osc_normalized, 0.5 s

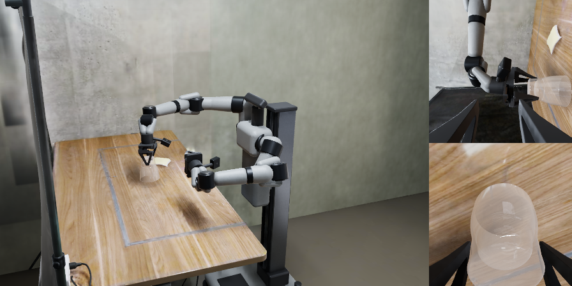R 554 -79 118, 0 6 -100, 42 91 6, 65. L 428 150 208, 0 -100 7, -1 -7 -100, 40. Base. Camera 887 1673 849, -33 -88 -34, -94 35 0

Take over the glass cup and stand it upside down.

[0.014, -0.028, -0.135, -0.067, 0.009, -0.032, 0.46, 0.000, 0.000, 0.000, 0.000, 0.000, 0.000, 0.10, 0.000, 0.000, 0.000]
